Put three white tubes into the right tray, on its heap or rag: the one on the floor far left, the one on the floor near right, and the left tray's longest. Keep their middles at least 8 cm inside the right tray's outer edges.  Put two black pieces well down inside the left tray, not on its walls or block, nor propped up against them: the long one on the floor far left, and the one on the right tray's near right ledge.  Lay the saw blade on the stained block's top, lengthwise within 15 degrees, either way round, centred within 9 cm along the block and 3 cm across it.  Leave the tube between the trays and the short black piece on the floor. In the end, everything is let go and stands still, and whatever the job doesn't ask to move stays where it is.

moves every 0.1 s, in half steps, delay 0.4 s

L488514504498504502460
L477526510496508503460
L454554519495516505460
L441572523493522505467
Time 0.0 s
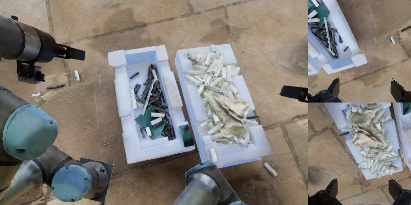C570 R601618300509588547402498521088 L436620336509588546402498521088

L420596531491528509482
L412604534489530510493
L405612537490532512500
L405612537487534510500
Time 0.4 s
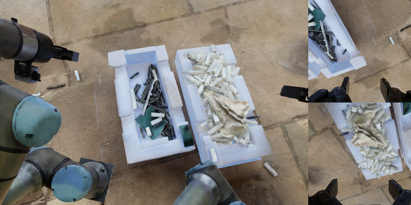C570 R601618300509588547402498521088 L430627338510589544404497528052

L405614537487534510500
L405614537487534510500
L407610537490534512500
L407612537490534512500
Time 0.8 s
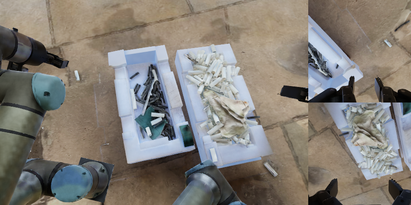C570 R601618300509588547402498521088 L414646345512593536412494546039

L405610539489532510500
L403612540489532510500
L405610539489534510500
L405610537490534512500
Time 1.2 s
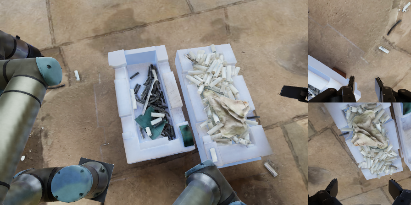C570 R601618300509588547402498521088 L397667351512596525424492565039

L405610537487534510500
L403612538487532510500
L405614537487534510500
L405614537490534512500
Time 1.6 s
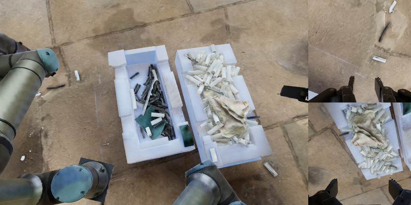C570 R601618300509588547402498521088 L380687358510598516440493580039

L414620534490534512500
L420626531490534512500
L437636524491526507500
L449638520495516505500
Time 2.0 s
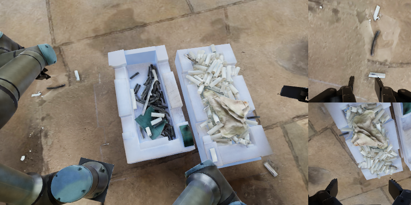C570 R601618300509588547402498521088 L362708365506600507459496591039

L468628513498506502500
L479614507
L490582504
L494558503
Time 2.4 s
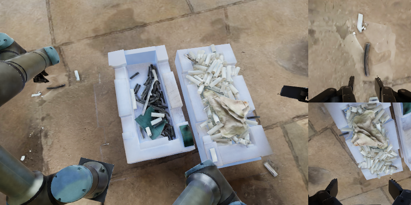C570 R601618300509588547402498521088 L349732370501600500477500597039

L498526502
L498510500
hold
hold
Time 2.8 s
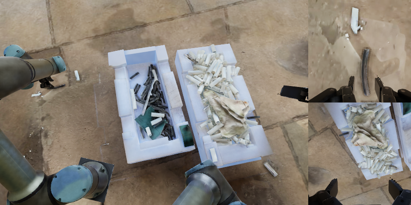C570 R601618300509588547402498521088 L345751371500600500479500598039

L496514499
L491526497
L491542497500502500500
L492544499
L494538499
L496528501
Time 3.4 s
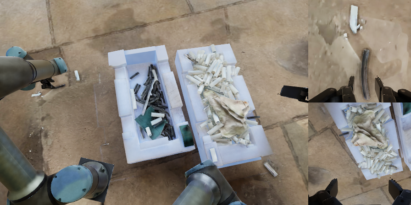C570 R601618300509588547402498521088 L345754371500600500479500598039

L498518500
L500512502
L500506502
L500504502
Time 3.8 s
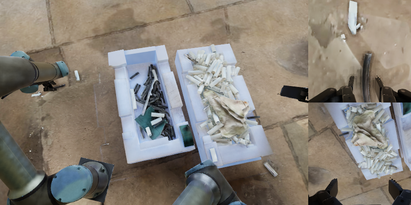C570 R601618300509588547402498521088 L344761371500600500480500598039

L500504502500502500462
L500502500500502500462
L500502500500502500464
L500502500500500500478
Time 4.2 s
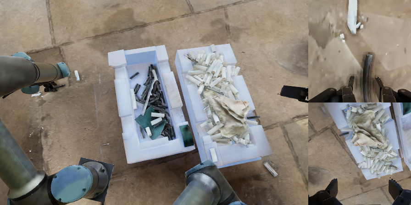C570 R601618300509588547402498521088 L344763371500600500480500598039

L500502500500500500492
L500500500500500500492
L500486500500500500492
L500472500
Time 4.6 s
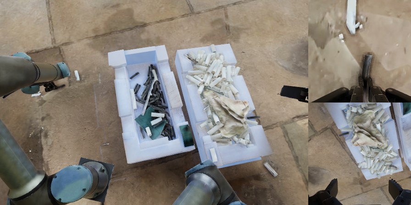C570 R601618300509588547402498521088 L343763371500600500481500598009

L500450500
L500438502
L500442502
L500456502
L500478500
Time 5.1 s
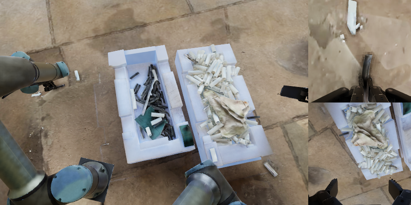C570 R601618300509588547402498521088 L344760371500600499481500598009

L500488500
hold
hold
hold
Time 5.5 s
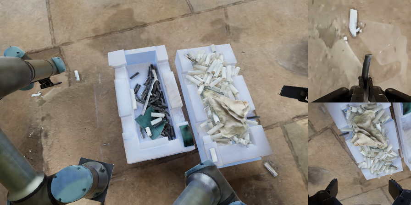C570 R601618300509588547402498521088 L343752371500600500481500598009

hold
hold
hold
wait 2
L514490502500496500492
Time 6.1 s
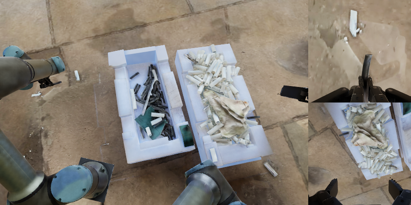C570 R601618300509588547402498521088 L343751371500600500481500598009

L529480502500492500492
L559458505500484500492
L578444506500478500492
L603424508500472500492
L611416509500468500492
L621410509500466500492
L621412509500466500492
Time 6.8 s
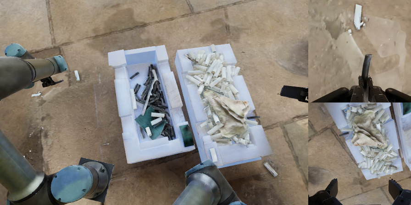C570 R601618300509588547402498521088 L350746371500600500474500597009

L623412509500466500492
L623414509500466500492
L627420508500466500492
L629426508500466500492
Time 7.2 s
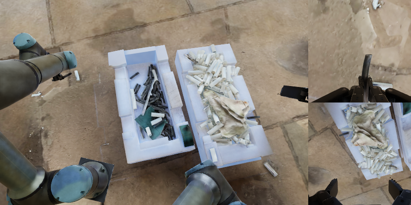C570 R601618300509588547402498521088 L371731373500600499455501589009

L635434509500464500492
L639440509500464500492
L643452510500464500492
L645460510502466500492
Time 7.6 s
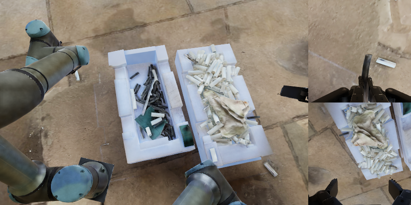C570 R601618300509588547402498521088 L393715374500600499437500578009

L648470511502466500492
L650476511500466500492
L650486511500464500492
L650494511500466500492
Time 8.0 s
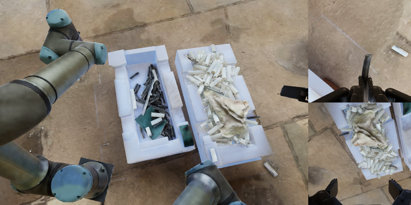C570 R601618300509588547402498521088 L419705376500600499421500561009

L649510509500464500492
L650518511500464500492
L639550507500464500492
L627574508500466500492
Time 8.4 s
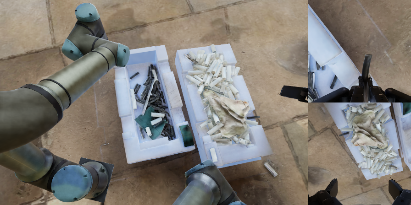C570 R601618300509588547402498521088 L446701378500600500409500542009

L592610506500478500492
L568628506500490500492
L531628501
L516614499
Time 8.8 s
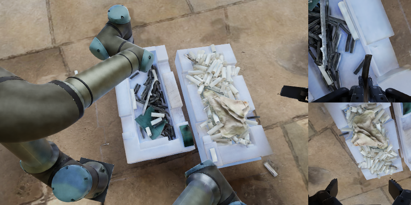C570 R601618300509588547402498521088 L472706379500600500402500521009

L502580500
L502558500
L500534500
L500526498
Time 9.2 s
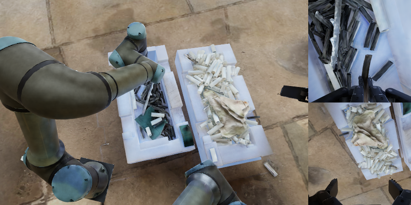C570 R601618300509588547402498521088 L484727380500600500401500514009

L500516498500500500516
L500510498500500500516
L500506500500500500516
L500504500498500500506
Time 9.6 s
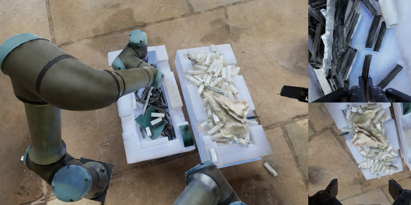C570 R601618300509588547402498521088 L484737380500600500401500514009

L500504500
hold
L500504500
L500504500
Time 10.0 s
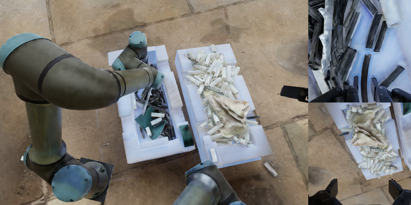C570 R601618300509588547402498521088 L484738380500600500401500514024

hold
hold
hold
hold
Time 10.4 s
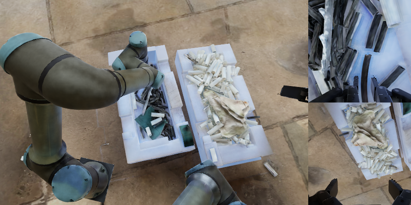C570 R601618300509588547402498521088 L484738380500600499401500514024

L500482500
L500464500
L498422500
L496396503
L477368506
L457362509
L415378515502494500520
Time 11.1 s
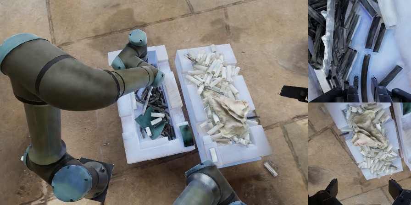C570 R601618300509588547402498521088 L484734380500600499401500514024

L390402521502486500520
L362444526500482500519
L357468529500482500507
L348492528500484500500
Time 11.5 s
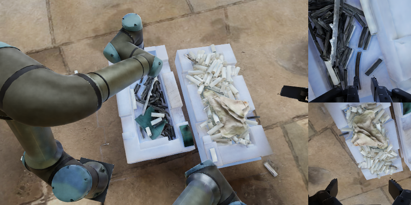C570 R601618300509588547402498521088 L478712381500600499401500513025

L348496528502484500500
L348504526500484500500
L350510526500484500500
L354528523500484500500
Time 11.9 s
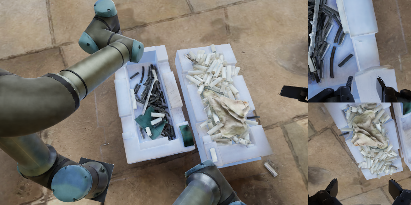C570 R601618300509588547402498521088 L454702386500600499400500503044

L355544521500484500500
L365570517500482500500
L375584514500482500500
L390604507500482500500
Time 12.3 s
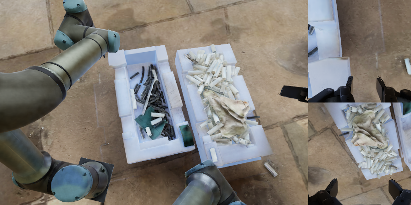C570 R601618300509588547402498521088 L426703391500600500400500493044

L399614504500484500500
L409624500500484500500
L415626499500486500500
L425614498500486500500
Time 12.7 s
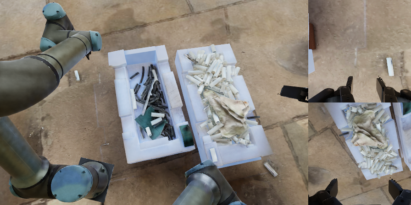C570 R601618300509588547402498521088 L402716394500600500402500482044

L435600498500488500500
L455570499500490500500
L468550501500494500500
L486522500
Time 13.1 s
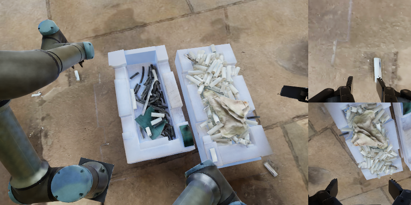C570 R601618300509588547402498521088 L385739394500600500404500472044

L494510499
hold
hold
L497516494
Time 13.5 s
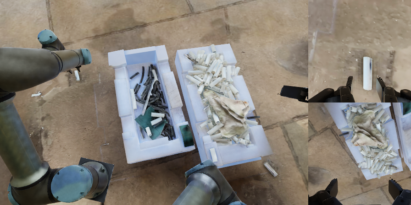C570 R601618300509588547402498521088 L377751394500600500406500467044

L495534493
L493548491
L495548493
L497538494
L500530498
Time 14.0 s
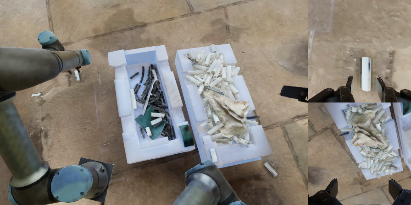C570 R601618300509588547402498521088 L376753394500600500406500467044

L500516498498500500460
L500508500500500500460
L500502500500500500460
L500502500500500500473
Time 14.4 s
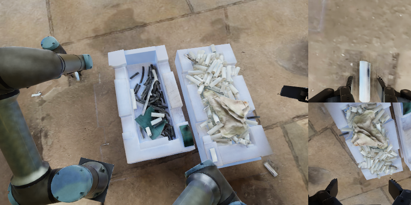C570 R601618300509588547402498521088 L375761392500600500406500467044

L500502500498500500481
L500502500500500500481
L500488498500500500481
L500474498
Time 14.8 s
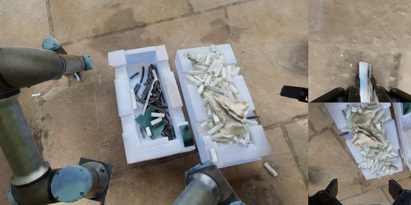C570 R601618300509588547402498521088 L375762393500600500406500467019

L500500500
L500500500
L500514500
hold
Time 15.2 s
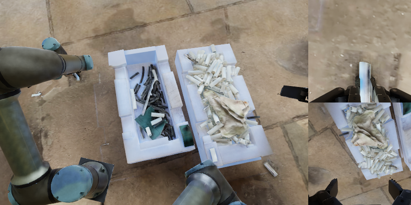C570 R601618300509588547402498521088 L375762392500600500406500467019

hold
hold
L500482500
L500468500
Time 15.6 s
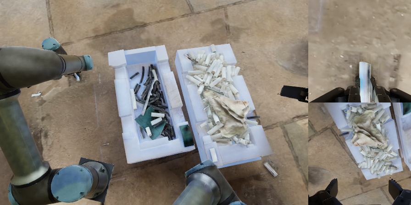C570 R601618300509588547402498521088 L375762392500600500406500467019

L500448500
L500440500
L500444502
L500458502
L500478500
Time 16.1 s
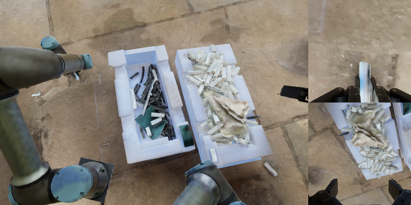C570 R601618300509588547402498521088 L375759392500600500406500467019

L500488502
hold
hold
hold
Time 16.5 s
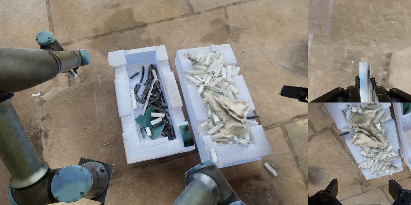C570 R601618300509588547402498521088 L375750392500600500406500467019

L508484501500502500490
L518468501498504498490
L538436500498510498490
L551418502498512498490
L567390502500516498490
L575382500497518496490
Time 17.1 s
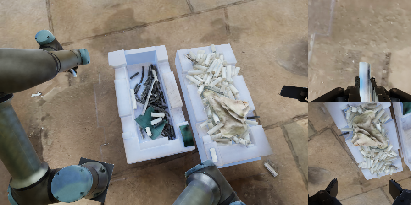C570 R601618300509588547402498521088 L376748392501600499406500467019

L587376498497522496490
L593380498497522496490
L602390494497522496490
L610398493497520494490
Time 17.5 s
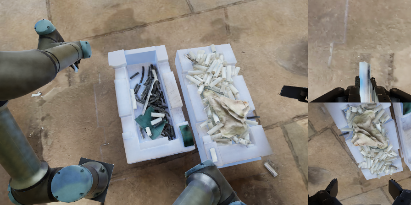C570 R601618300509588547402498521088 L386732392502600498403501475019

L623414487497522494490
L629422484497522496490
L638440478497522496490
L640452476497522496490
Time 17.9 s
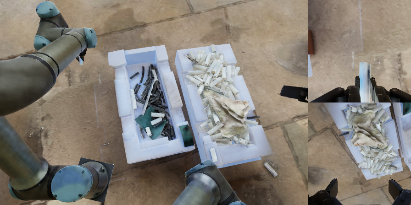C570 R601618300509588547402498521088 L403711391504600495401503488019

L646470473497520494490
L645482469497520496490
L647492469497520496490
L647496467497520496490
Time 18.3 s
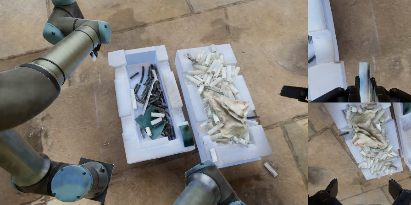C570 R601618300509588547402498521088 L427698388506600493400506502019

L647498467497520496490
L647498467497518496490
L647498467497520496490
L649500468497520496490
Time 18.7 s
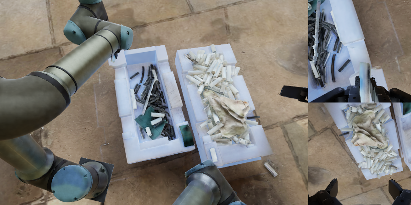C570 R601618300509588547402498521088 L454694383507599490402509515019

L649502467495520497490
L647500469495518497490
L647500469495518497490
L647502469497520496490
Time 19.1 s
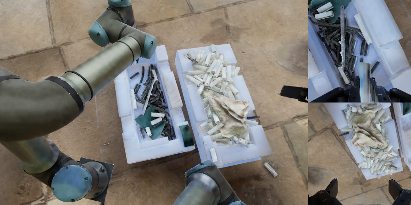C570 R601618300509588547402498521088 L481693377509599488405512527019

L647502467497520496490
L647502467498520498490
L647502467498518498490
L649502468497518496490
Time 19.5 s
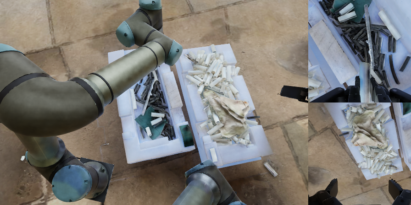C570 R601618300509588547402498521088 L509693371509598485409515539019

L647502467495518497490
L647502467495520497490
L645506467497520496490
L645508469497520496490
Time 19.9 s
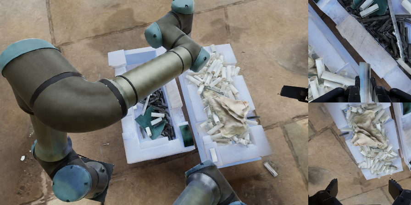C570 R601618300509588547402498521088 L536693365509598482415517549019

L611536474498516498490
L578558482498510500490
L533564491
L518548497
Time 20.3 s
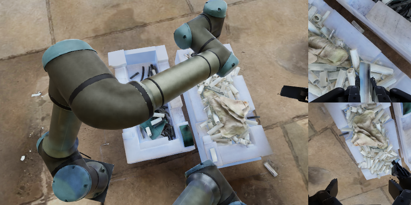C570 R601618300509588547402498521088 L563692359509597479422520559019

L502532500
L500526500
L500516498500500500514
L500512498500500500510
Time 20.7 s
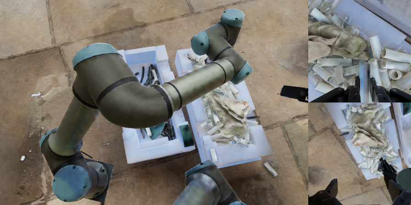C570 R601618300509588547402498521088 L576701356509597478426521564019

L500508498500500500510
hold
hold
hold
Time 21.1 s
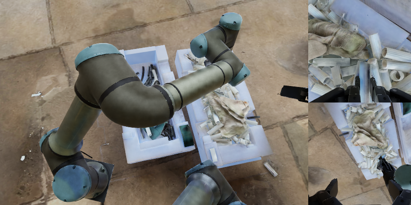C570 R601618300509588547402498521088 L576704356509597478426521564023

hold
L500484500
L498468498
L474444488500498502500
